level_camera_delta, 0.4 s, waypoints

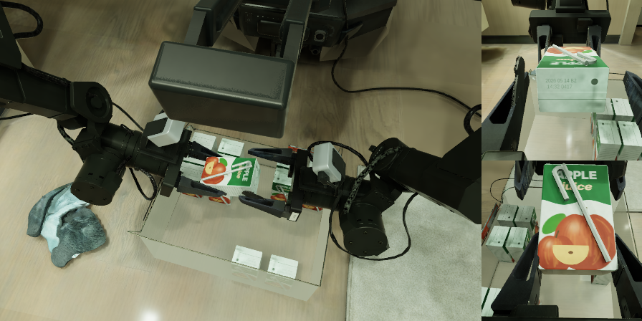R -35 525 286, 94 29 -19, -20 0 -98, 51. L 17 511 280, -98 -7 18, 18 -1 98, 79. Camera 768, 0 86 52, 100 0 0

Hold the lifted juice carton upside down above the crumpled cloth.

R505498503501499497484 L500500500500500500501
